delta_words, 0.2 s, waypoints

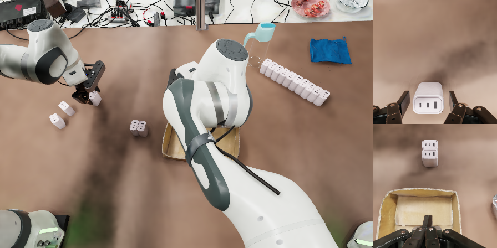R -44 647 352, -33 94 6, 17 0 99, 0. L -429 740 528, 0 100 0, -26 -1 -97, 64. Camera 782, -5 89 46, 100 5 0

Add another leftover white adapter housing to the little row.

R right 0 tipaway 0 L up 1 near 1 close 41
